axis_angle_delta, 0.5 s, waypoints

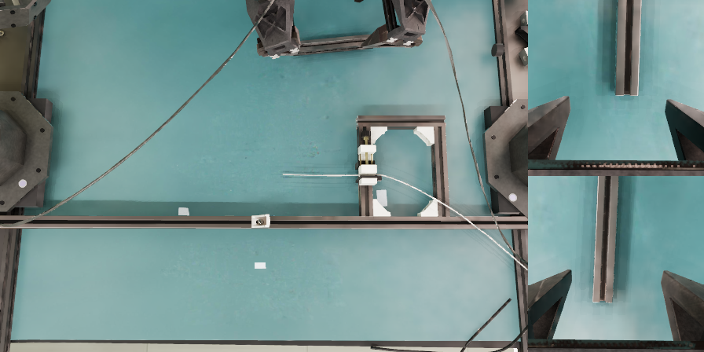R 222 -157 88, -6 45 -89, 99 11 -1, 68. L 212 -39 70, 3 -42 -91, -99 -12 2, 67. Camera -178 5 799, 18 0 -98, 1 -100 0

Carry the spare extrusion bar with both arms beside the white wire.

right position: 0.7 0.2 -1.7; rotation: 0.94 -0.27 -0.22 1.3
left position: 0.3 -0.6 -0.8; rotation: -0.89 -0.40 -0.20 2.0
